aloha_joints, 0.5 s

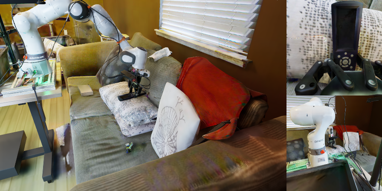R joints -12 67 -15 -80 16 134 -49, 574 -274 -225, -19 4 -98, -28 96 9, 58. Camera 194 -1394 424, 33 81 -48, 92 -38 0
[-0.217, 1.167, -0.259, -1.398, 0.278, 2.338, -0.849, 0.66]

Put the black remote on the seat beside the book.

[-0.202, 1.005, -0.278, -1.551, 0.264, 2.331, -0.868, 0.21]
